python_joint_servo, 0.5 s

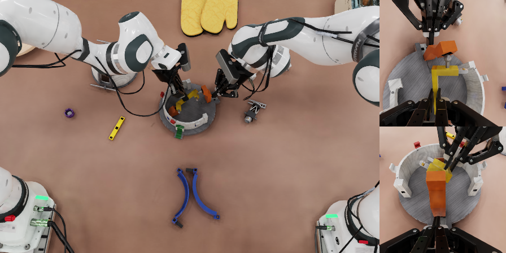R joints 21 33 15 -115 52 142 -126, 424 -85 41, -27 56 -78, 90 44 1, 1. L joints -13 37 -33 -114 -25 149 59, 397 26 63, -28 -47 -83, -91 -13 39, 9. Camera -143 -27 1090, 38 3 -92, 6 -100 0
right.servo_j([0.372, 0.584, 0.259, -2.015, 0.905, 2.477, -2.197])
right.gripper.move(0.001)
left.servo_j([-0.222, 0.652, -0.573, -1.987, -0.440, 2.595, 1.032])
left.gripper.move(0.009)

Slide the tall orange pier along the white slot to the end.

right.servo_j([0.365, 0.606, 0.268, -1.990, 0.920, 2.457, -2.207])
left.servo_j([-0.222, 0.651, -0.574, -1.988, -0.440, 2.595, 1.032])
left.gripper.move(0.000)
